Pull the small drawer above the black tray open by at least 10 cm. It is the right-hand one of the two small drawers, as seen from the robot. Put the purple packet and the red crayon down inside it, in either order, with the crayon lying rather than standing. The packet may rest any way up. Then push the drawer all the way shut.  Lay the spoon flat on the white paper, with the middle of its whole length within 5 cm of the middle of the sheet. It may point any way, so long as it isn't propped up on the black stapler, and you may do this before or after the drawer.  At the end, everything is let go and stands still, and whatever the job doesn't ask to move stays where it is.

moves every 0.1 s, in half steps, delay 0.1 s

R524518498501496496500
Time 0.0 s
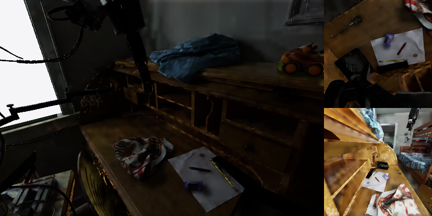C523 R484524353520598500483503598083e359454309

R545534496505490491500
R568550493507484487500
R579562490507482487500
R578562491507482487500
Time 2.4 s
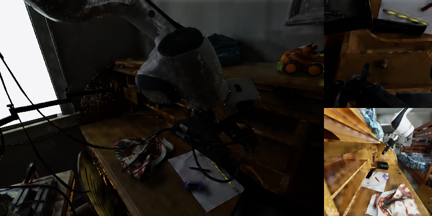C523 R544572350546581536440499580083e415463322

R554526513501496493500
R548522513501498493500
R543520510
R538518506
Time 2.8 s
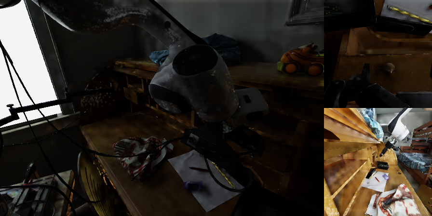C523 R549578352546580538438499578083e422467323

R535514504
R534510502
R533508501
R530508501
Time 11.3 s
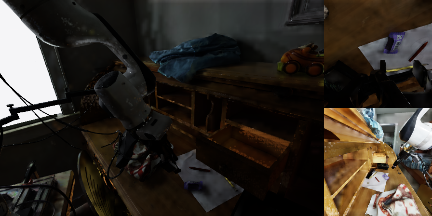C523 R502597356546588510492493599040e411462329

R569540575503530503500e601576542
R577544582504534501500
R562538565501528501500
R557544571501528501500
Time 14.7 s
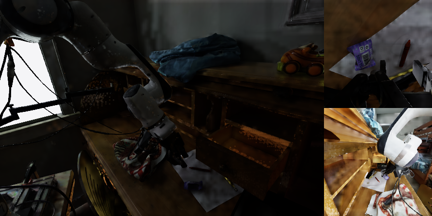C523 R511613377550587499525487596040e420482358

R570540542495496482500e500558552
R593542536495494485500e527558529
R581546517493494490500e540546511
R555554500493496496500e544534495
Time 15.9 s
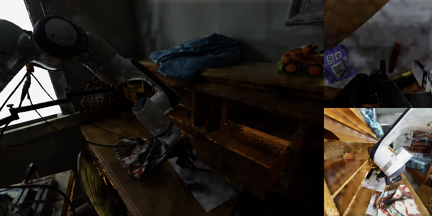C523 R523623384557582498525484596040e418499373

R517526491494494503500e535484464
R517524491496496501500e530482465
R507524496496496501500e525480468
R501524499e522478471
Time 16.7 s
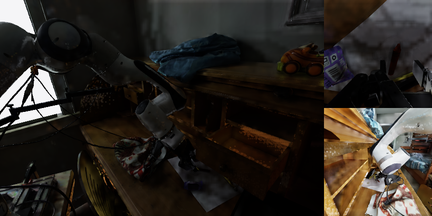C523 R525624384558582499524484596040e421501373

R490522493496498504500e515470470
R490514490e514466469
R497502492e513460466
R498498493e513458466
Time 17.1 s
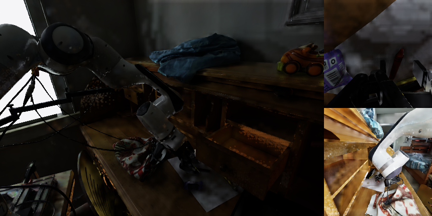C523 R525627384557582498522487597040e421503373

R497498494e512458467
R496498496e511456466
R496498496e509458467
R496498496e509458467
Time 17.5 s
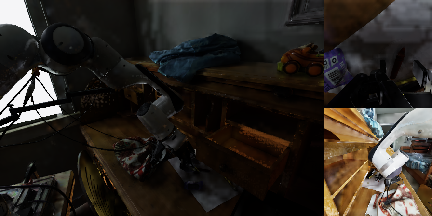C523 R525627383557582498523487596040e421503373

R496498499e508458469
R496498501e508458469
R497498503e508460472
R497498503e508460472
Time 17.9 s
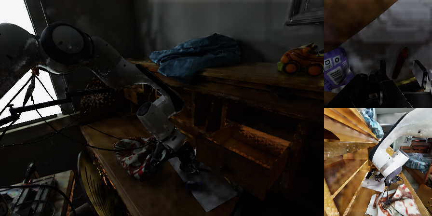C523 R525627383557582498523487596040e422502373

R499498504e507462473
R499498504e507464473
R500498506e507464473
R500498506e507464473
R500498506501500499460
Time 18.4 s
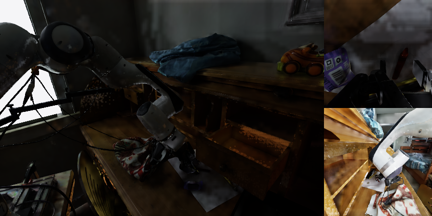C523 R525627383556583498523487597040e422502372

R501498504501500499460
R501498504501500499464
R501498504501500499473
R501498501499500499483
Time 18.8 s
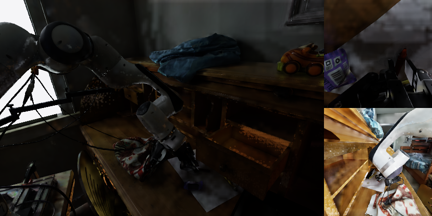C523 R525627383556583498523487596014e421502373

R504498499499500499490
R506498497499500499490
R504500496499500499490
R503500497
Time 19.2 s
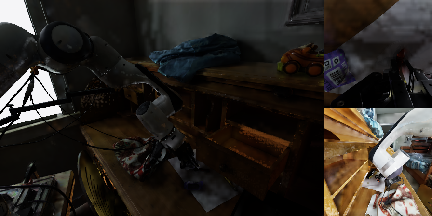C523 R524627384556582498523487596010e421502373

hold
R501504501
R501504501
R503504500
R503504500
R503504500
R503504500
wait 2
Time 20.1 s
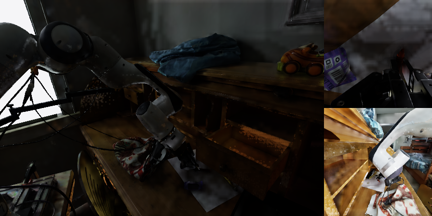C523 R525626383557582497523487597010e421502373

hold
hold
R504498501
R504498501
R504498501
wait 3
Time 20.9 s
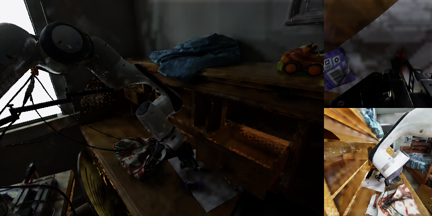C523 R525626383557582498523487597010e421502373

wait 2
R487486490500496500491
R473472482499492499491
R459460477496478496491
R443450476491464495491
R432444476490454493491
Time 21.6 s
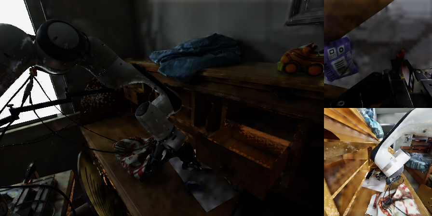C523 R526624381559580500516488598010e416501376

R427440475490450493491
R430440472490448493491
R436440472490448493491
R443436473493452496491
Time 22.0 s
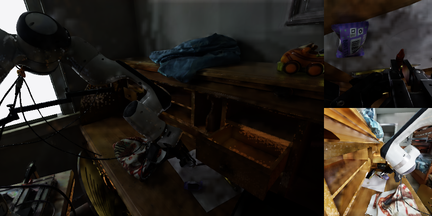C523 R520616379562578509491496600010e400497381

R447430477496456499491e447418463
R453404483497462506491e470380424
R456382488497464511491
R459358499499466518491
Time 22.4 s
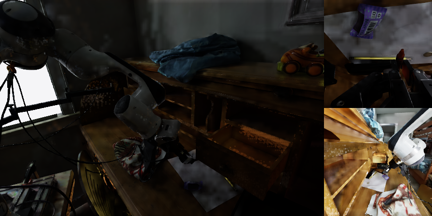C523 R518606375561578516471504596010e393489378

R462354505503470520491
R462380505506478517491
R463388506509480517491
R460418504509484514491
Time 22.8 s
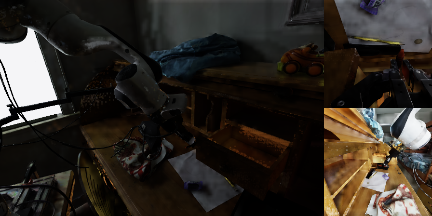C523 R518587374553582520457506590010e393472363

R462414505506482514491
R462434505504484513491
R474420498502478518491
R487408488500470525491e484456401
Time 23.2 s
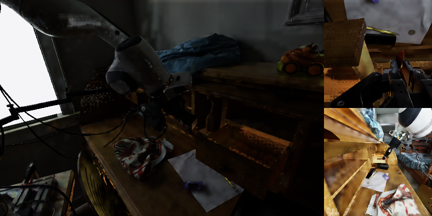C523 R518572374548585523449505586010e390462348

R521406464502476524491e505468414
R549408450506484520491
R563438444510494513491
R567462445510498510491
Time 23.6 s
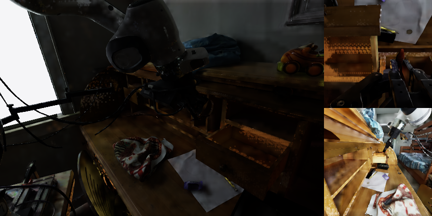C523 R523557367538589524441504580010e390458339

R566480452510500507491
R545488474509498505491
R546492475509498503491
R553496473509498503491
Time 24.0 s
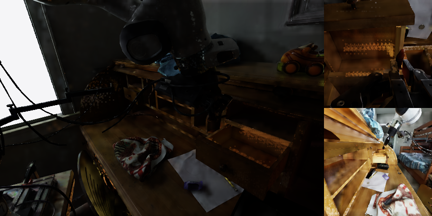C523 R532554358537590525443500582010e398459336

R564500462507498501491
R553502471
R557510469504498501491
R563516472504500501491
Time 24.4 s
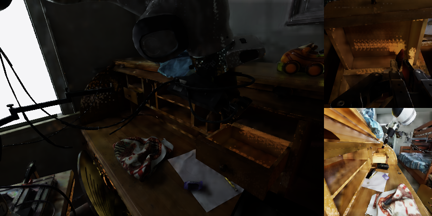C523 R540553350536589527444498583010e404461338

R573522465
R566548472e573546525
R553572485e568546521
R537576499
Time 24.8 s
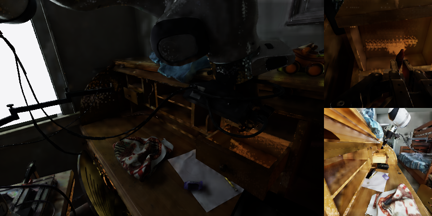C523 R548557344536590526446497584010e412466341

R529580511504496499491
R526574516504496496491
R524568518506496494491
R522548515504496493491
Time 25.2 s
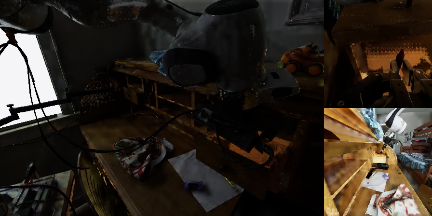C523 R551570343534590527446496584010e419472344

R521538512504498493491
R523528514504498493491
R522524515504498493491
R520522514504496493491
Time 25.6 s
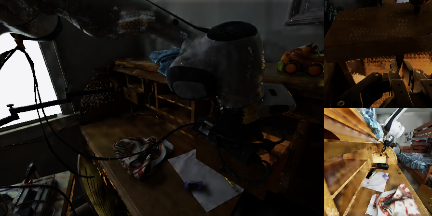C523 R552578344533590526446495584010e422475346

R519520512504496493491
R519516512504498493491
R519514512504498493491
R519514512504498493491
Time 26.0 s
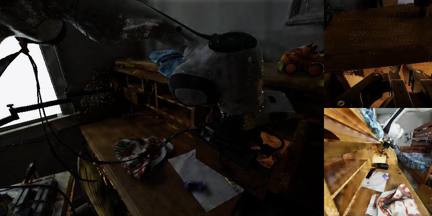C523 R552581344533591526446496584010e424477347

R517512511504496493491
R516508510504496493491
R516502510504498493491
R516496510504498493491
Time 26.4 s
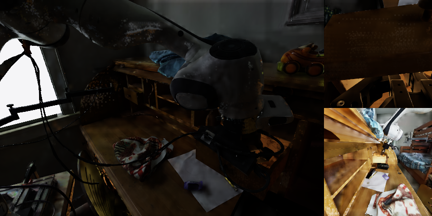C523 R553584345533591526445496584010e425479348

R514494511505498491491
R513494510505498491491
R513494510504498493491
R509496508504498496491
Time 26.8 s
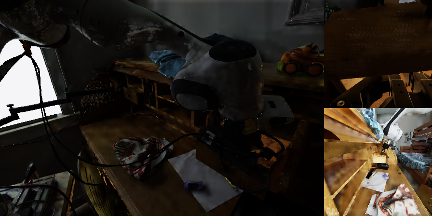C523 R554584345535590527445496584010e425479348

R506496506
R503498503
hold
hold
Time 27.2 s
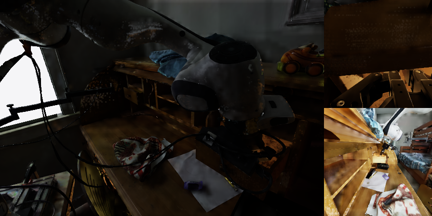C523 R555584346536589528445496583010e426479348

hold
hold
R493468496500500500515
R486438489500500500515
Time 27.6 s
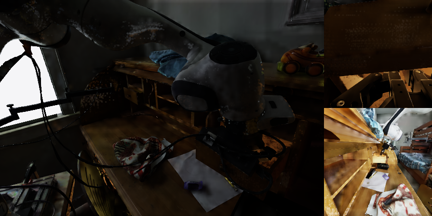C523 R555583346536589529445496583010e425479347

R474396484500500500514
R460364481500500503506
R422370506502502507500
R387388528500504511500
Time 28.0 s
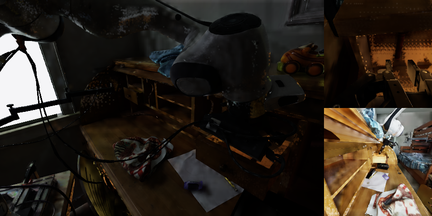C523 R557569343539588527444500583024e421474345

R369438549500504514509e388410431
R365480562500506514509e401424430
R374508562500506514506
R400516540500506511500
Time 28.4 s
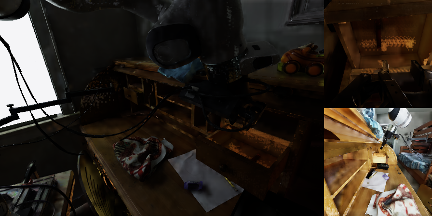C523 R545557350538589525445500584034e408464340

R406516537500506511505
R407514536499508510505
R402514544499508510500
R419514538502506510500
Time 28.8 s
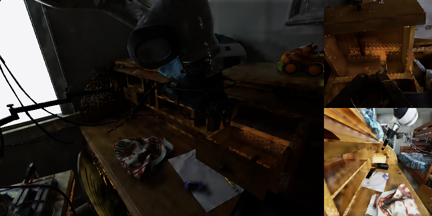C523 R534557357536591521447501585039e401459334

R419518538504504510505e488474372
R435522524503504508505e500482378
R426520531504504510500
R413522550507504510500
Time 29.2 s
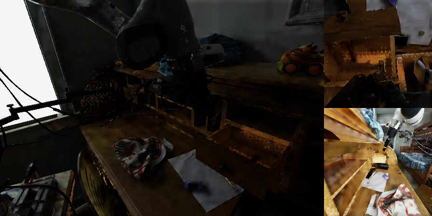C523 R526558362535592517449504586044e397456325

R424520544509504508500
R422528544507506510507
R420538537502508510507
R416550536497508509505
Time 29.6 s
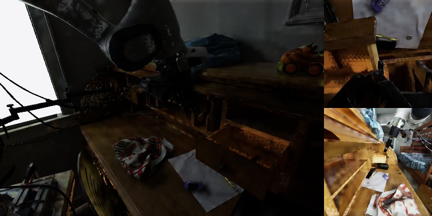C523 R517559369533593518450501587049e397455313

R420568528496518507505
R428582517496528504506
R443598498497540500509
R459610480497548497505
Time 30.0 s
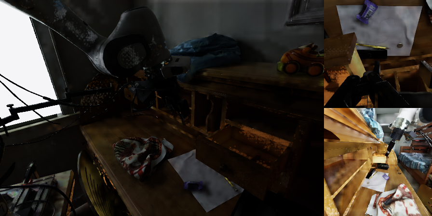C523 R507566376532593516457499591058e396455313

R473590474494538497500
R487592465494536497505
R496594460494538497505
R501594459494538497500
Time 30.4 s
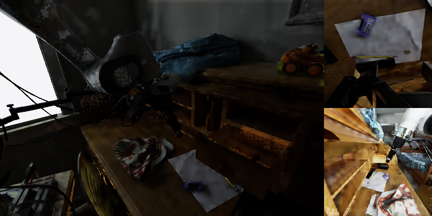C523 R504577375536593511475499597065e397455321

R505602455494538497505
R508608452494540497505
R510612449496540496500
R515614447496540496500
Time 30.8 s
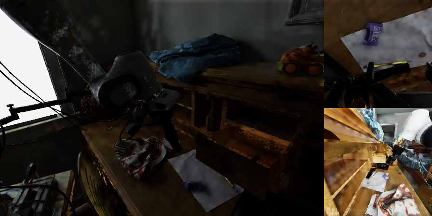C523 R505589370539592505491499600072e399459335

R516614449496540496500
R516604454496536496500
R525600466496526499500
R531596477497516500500
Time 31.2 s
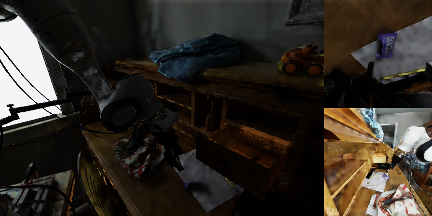C523 R507604364541591497508499600072e406466348

R529578481497510500500
R531570482499508501500
R527560487499508501500
R522556491500506500500
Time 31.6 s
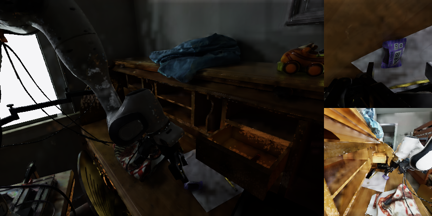C523 R511614362541591495511500599072e414474353

R518550493
R513544493
R510538493
R507534493
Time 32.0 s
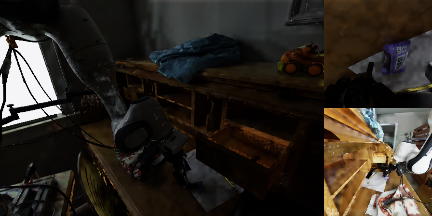C523 R514620362542591495511500599072e419478354

R507530493
R505528491
R505526491500506503500
R503526491
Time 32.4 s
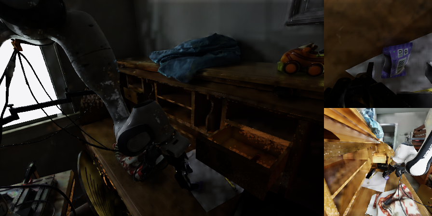C523 R516623362542591495512500599072e422481355

R501522493
R498518493
R497514492
R496512493
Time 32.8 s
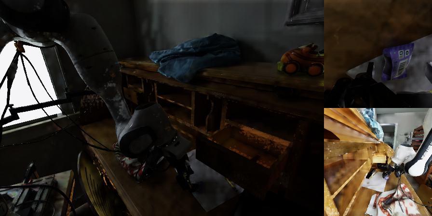C523 R517625362542591495512500599072e423482355

R494512492
R496510493
R497508494
R499504496
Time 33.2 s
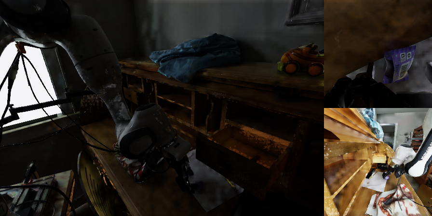C523 R516626361541591494514500599072e424483355

hold
hold
hold
R500498500500498500460
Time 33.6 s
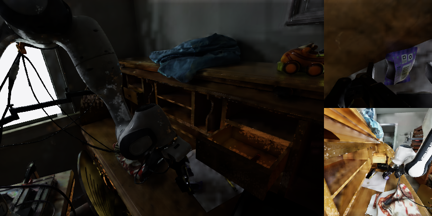C523 R516626361541591494514500599072e424483355

R499498499499498501460
R499498499499498501460
R500498500499498501460
R499498499499498501460
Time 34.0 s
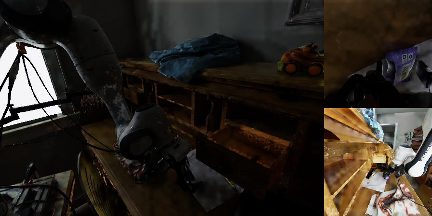C523 R516626361541591494514500599045e424483355

R497498500499498501460
R497500500499498501469
R496500499499500501471
R496500499499500501471
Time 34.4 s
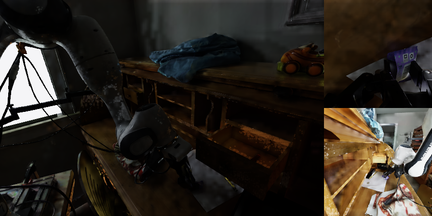C523 R517626361541591494514500599029e424483355

R496500499499500501471
R496500499
R496500499
R496500499
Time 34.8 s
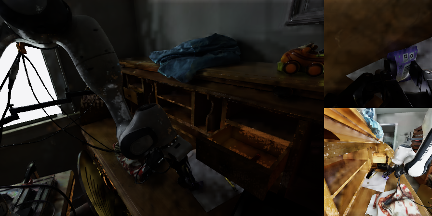C523 R517626361541591494514500599029e424483355

R496500499
R484474502
R472446503
R461410509501488501490
